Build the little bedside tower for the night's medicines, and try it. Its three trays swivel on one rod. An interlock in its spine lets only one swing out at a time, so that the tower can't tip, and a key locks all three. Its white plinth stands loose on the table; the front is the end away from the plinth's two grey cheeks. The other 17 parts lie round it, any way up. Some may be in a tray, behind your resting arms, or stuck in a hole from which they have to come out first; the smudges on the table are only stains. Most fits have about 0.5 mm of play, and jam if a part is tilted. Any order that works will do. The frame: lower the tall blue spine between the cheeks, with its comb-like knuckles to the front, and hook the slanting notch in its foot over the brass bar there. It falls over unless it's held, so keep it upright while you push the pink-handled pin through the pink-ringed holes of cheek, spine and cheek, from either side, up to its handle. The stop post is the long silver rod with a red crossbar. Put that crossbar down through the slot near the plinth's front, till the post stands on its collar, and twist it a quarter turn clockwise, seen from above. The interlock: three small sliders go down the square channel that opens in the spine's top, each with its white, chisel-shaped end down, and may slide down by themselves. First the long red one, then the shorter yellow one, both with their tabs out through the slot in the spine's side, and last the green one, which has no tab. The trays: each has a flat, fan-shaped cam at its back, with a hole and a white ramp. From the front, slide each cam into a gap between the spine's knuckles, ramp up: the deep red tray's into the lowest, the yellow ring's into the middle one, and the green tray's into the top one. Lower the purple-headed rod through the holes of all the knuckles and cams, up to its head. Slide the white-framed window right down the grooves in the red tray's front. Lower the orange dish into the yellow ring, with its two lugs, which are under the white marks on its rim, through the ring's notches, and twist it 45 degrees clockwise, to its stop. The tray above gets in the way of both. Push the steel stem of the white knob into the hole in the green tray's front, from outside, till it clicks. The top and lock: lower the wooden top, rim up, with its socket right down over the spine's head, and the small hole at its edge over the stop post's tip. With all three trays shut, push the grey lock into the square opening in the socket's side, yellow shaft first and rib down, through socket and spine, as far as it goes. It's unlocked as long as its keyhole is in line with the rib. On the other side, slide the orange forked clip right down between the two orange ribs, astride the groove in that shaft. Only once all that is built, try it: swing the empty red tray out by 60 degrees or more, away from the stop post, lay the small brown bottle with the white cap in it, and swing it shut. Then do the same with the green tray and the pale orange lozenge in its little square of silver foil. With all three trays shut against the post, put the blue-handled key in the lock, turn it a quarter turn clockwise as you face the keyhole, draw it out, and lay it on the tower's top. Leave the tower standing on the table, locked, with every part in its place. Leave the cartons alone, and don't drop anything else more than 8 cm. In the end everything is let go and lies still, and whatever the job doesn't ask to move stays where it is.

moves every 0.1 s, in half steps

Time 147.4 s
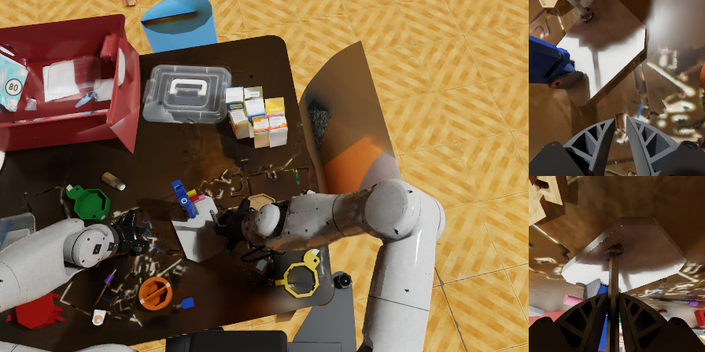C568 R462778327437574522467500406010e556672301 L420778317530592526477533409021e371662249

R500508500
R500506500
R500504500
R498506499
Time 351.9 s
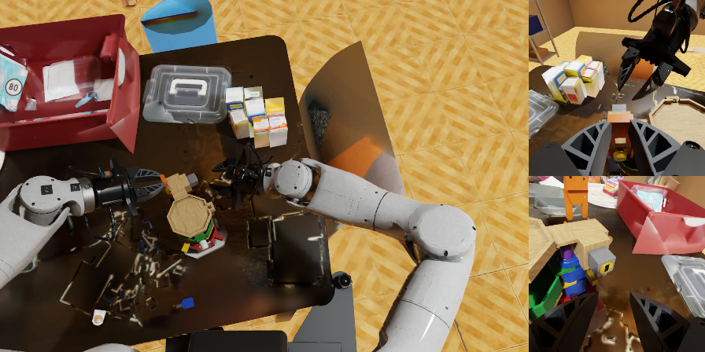C568 R464753351419552527519480596034e577687293 L438736342577551538543502410023e368672245

hold
hold
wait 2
L501502498499500502506
L501506498
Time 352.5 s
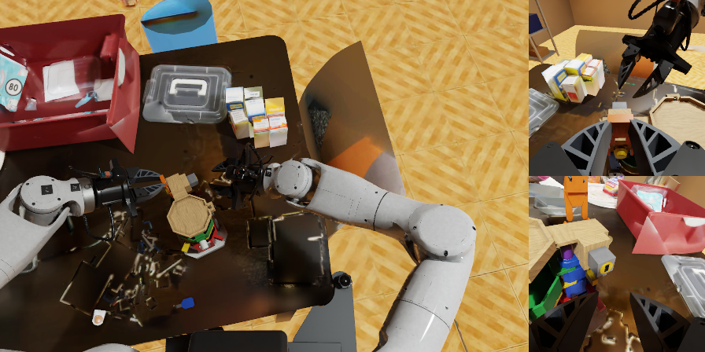C568 R464753351419552527519480596034e577687293 L438736342577552538543502410023e368672245

L502506501
L502508501
L500506500
L500508500
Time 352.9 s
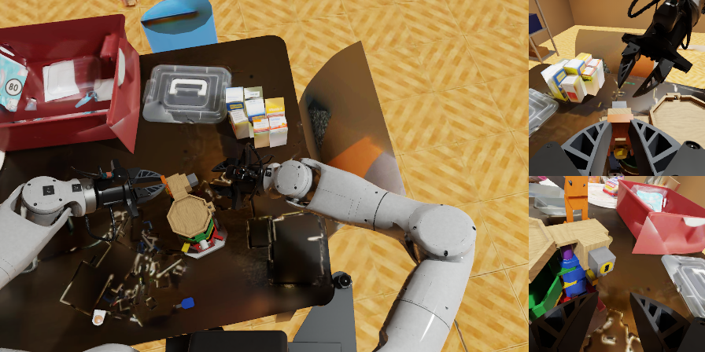C568 R464753351419552527519480596034e577687293 L438737342577552538543503410023e369672246

L500508500
L501510498
L500506500
L500506500
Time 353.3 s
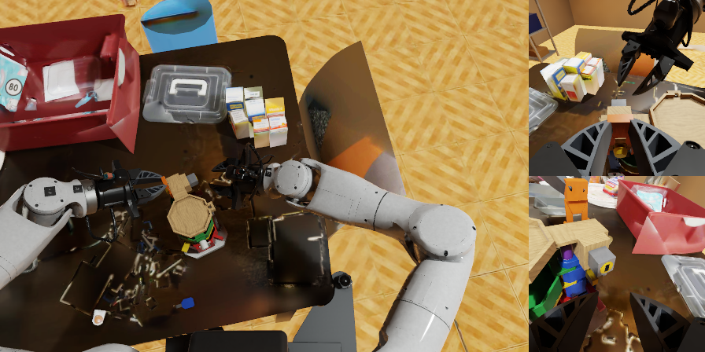C568 R464753351419552527519480596034e577687293 L438738342577552538543502410023e369672247

L500508500
L498510499
L498508499
L500504500
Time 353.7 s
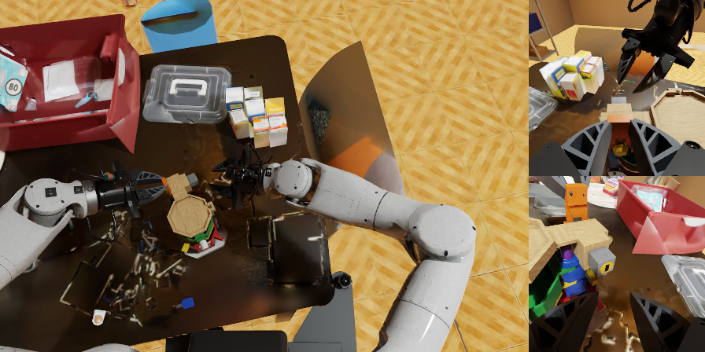C568 R464753351419552527519480596034e577687293 L438740342577552538543502410023e369672247

hold
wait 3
L501500498501498502500
L500502500
L500502500
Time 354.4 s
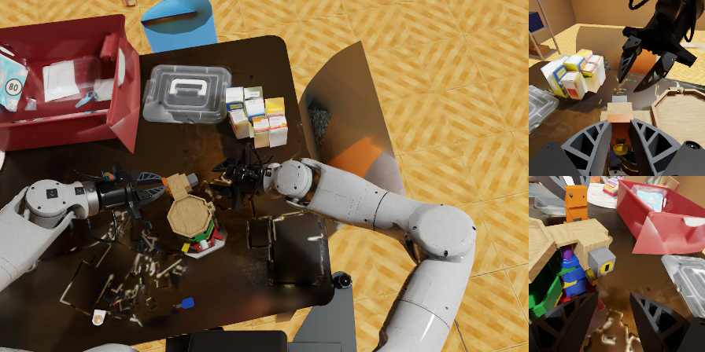C568 R464753351419552527519480596034e577687293 L438740342576552539544503410023e369672246

L500504500
L498508499
L500508500
L500508500
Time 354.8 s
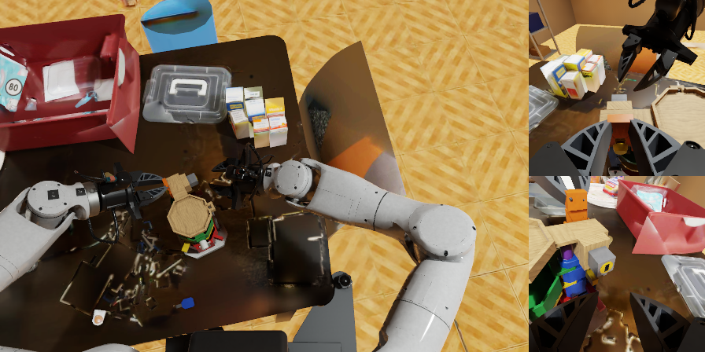C568 R464753351419552527519480596034e577687293 L438741342576552539544504410023e369672247

hold
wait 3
L498502499
L498506499
L500508500
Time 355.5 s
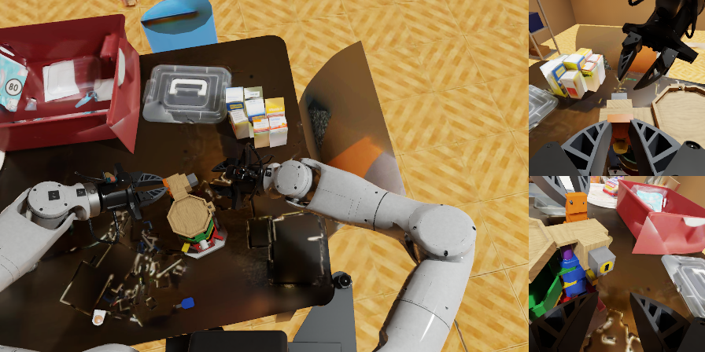C568 R464753351419552527519480596034e577687293 L438742342576552539544504410023e369672247

L500508500
L500508500
L500506500502498501500
L500506500
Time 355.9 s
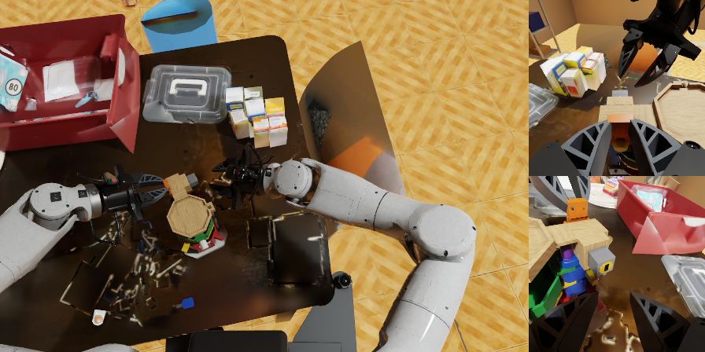C568 R464753351419552527519480596034e577687293 L438744342575552540545504411023e369672248

L500506500
hold
hold
hold
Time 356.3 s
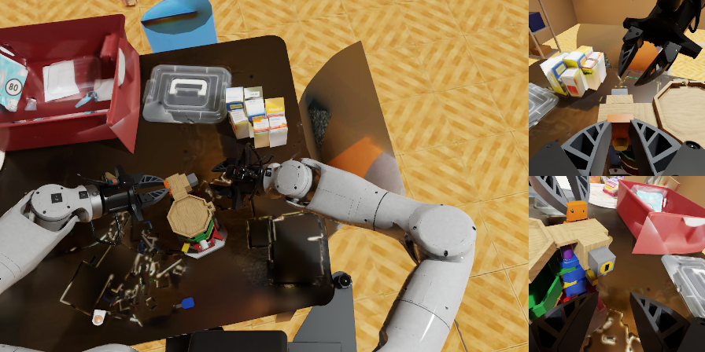C568 R464753351419552527519480596034e577687293 L438744342575552540545504411023e369672248

hold
L500500500500500500514
L500500500500500500510
L500500500500500500505
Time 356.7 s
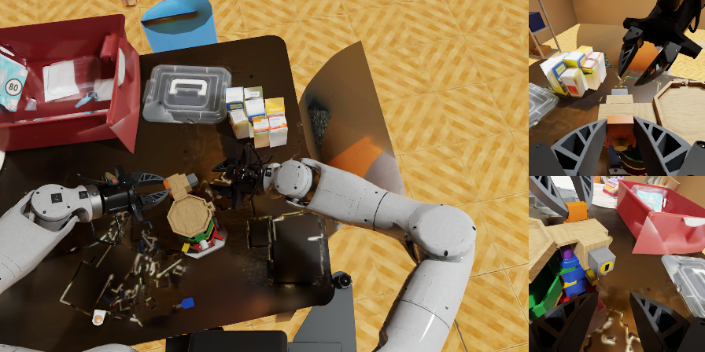C568 R464753351419552527519480596034e577687293 L438744342575552540545504411034e369672248

hold
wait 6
L496498499e500498500
L489494495e500494494
L481484493e499490487
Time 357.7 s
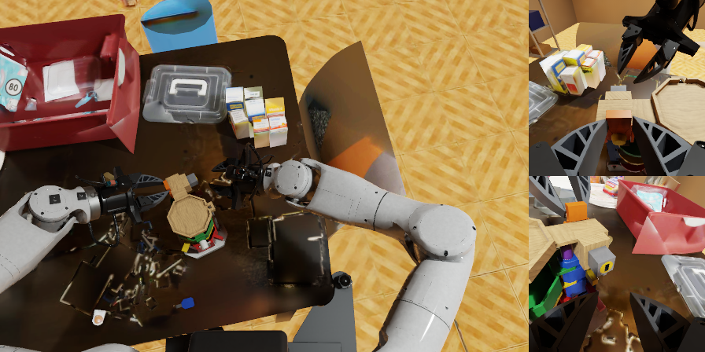C568 R464753351419552527519480596034e577687293 L436744341575553540545504411034e369671247

L477478493e499488483
L475472493e498488479
L474472490e496490476
L477472492e498492479
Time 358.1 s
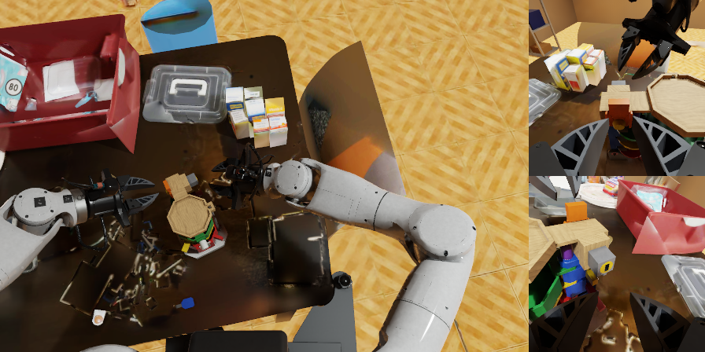C568 R464753351419552527519480596034e577687293 L431741338575553540545503411034e368668243

L485474496e499496483
L492480498e499498489
L498490499e499500496
L502496499
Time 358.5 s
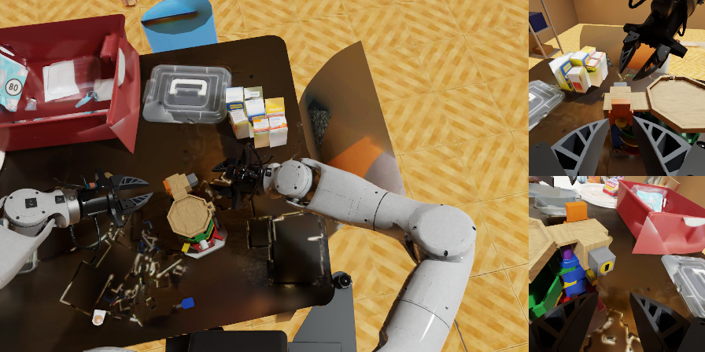C568 R464753351419552527519480596034e577687293 L429739338575552540545504411034e368668241

L504498499
L504498499
hold
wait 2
L507500491500506500500e500504500
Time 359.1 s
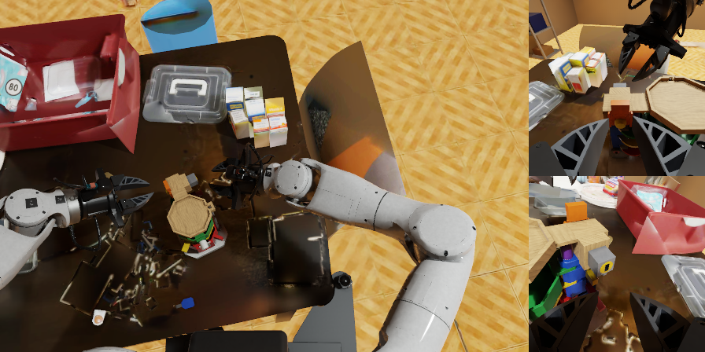C568 R464753351419552527519480596034e577687293 L429739337575552540544504410034e368668241

L521502471503518505500e499500498
L535506443506532514500e500494494
L545506415507546521500e501488490
L542508397509556526500e502486486
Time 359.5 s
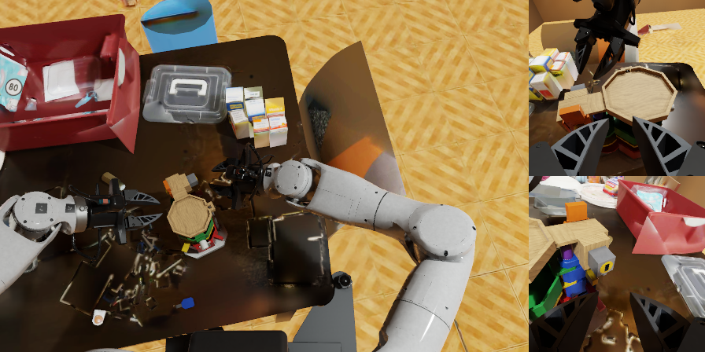C568 R464753351419552527519480596034e577687293 L436741323577560521518511402034e368667239

L528514387512562532500e501486484
L510520384512566537500e502486480
L491520391514564537500e502486480
L473524405512558539500e500488477
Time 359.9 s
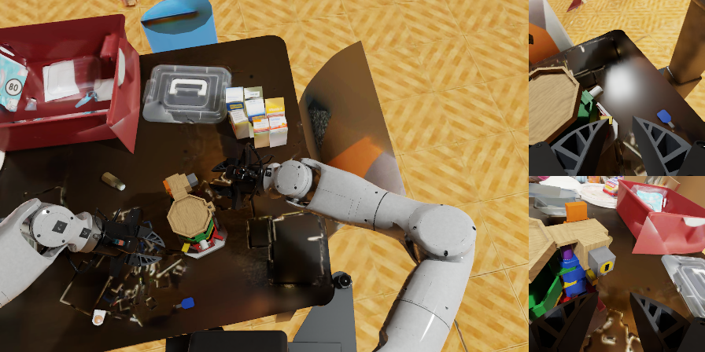C568 R464753351419552527519480596034e577687293 L436747299561579493468516407034e368664236

L463520425512552539500e502490480
L461514445512544532500e501494482
L465508461509532526500e501496484
L478502481506518514500e501496488
